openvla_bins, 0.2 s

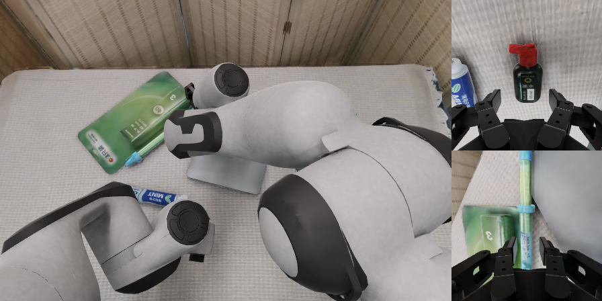R -81 -117 921, -28 5 96, 61 78 14, 31. L -161 217 780, -32 33 89, -13 91 -38, 64. Camera 863, -3 -41 -91

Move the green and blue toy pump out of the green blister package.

125 129 137 128 128 128 93 125 132 136 128 129 130 192
